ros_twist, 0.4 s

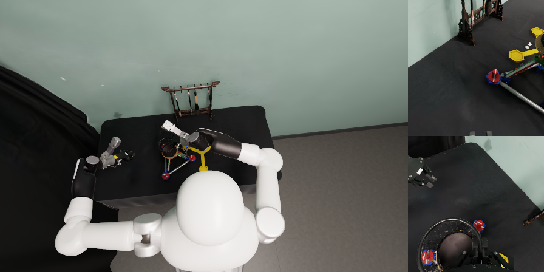R 475 186 277, 40 66 -64, 86 -51 2, 6. L 450 446 152, 50 -51 -71, -71 -70 0, 18. Camera 0 -2 1267, 44 0 -90, -5 -100 -2

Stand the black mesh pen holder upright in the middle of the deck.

right_twist: {linear: {x: 0.000, y: 0.000, z: -0.015}, angular: {x: -0.02, y: -0.01, z: 0.01}}
right_gripper: {position: 0.000}
left_twist: {linear: {x: 0.000, y: 0.000, z: 0.000}, angular: {x: 0.00, y: 0.00, z: 0.00}}
left_gripper: {position: 0.019}
